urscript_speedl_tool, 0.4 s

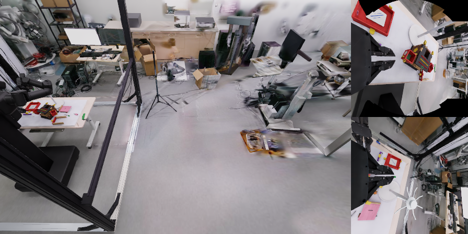R -1813 1338 1701, -30 78 55, 94 14 32, 7. L -1959 1581 1526, 68 71 19, 27 0 -96, 16. Camera 1713, 0 74 67, 100 0 0

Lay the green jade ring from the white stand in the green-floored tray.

speedl(in_tool([-0.112, -0.014, 0.055, -0.02, -0.21, 0.40]), a=5) # right
rq_move(255) # right
speedl(in_tool([0.000, 0.000, 0.000, 0.00, 0.00, 0.00]), a=5) # left
rq_move(218) # left
